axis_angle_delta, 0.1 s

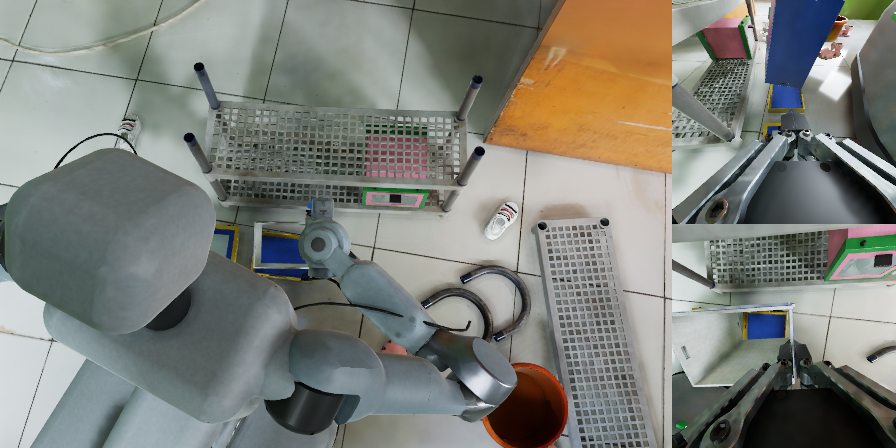R 284 -58 248, 20 17 -96, 46 -89 -5, 4. L 186 237 169, 31 -81 -50, -93 -36 0, 0. Camera 1 -248 1521, 26 13 -96, 46 -89 0

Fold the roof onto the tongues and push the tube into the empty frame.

right position: 0.5 1.9 -1.1; rotation: -0.54 0.74 -0.40 8.9; gripper: 0.0
left position: 0.2 0.0 0.1; rotation: -0.11 -0.69 0.72 0.2
